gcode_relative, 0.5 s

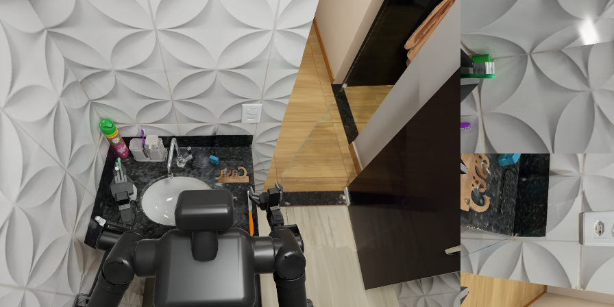R 358 -228 106, 95 15 -28, 16 -99 2, 107. L 382 365 242, 93 23 28, 28 -94 -19, 5. Camera -154 -47 1223, 51 -3 -86, -3 -100 2

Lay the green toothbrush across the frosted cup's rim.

T2 G91 G1 X-42.9 Y-4.4 Z-22.2 A15.2 B2.2 C4.5 S0.0
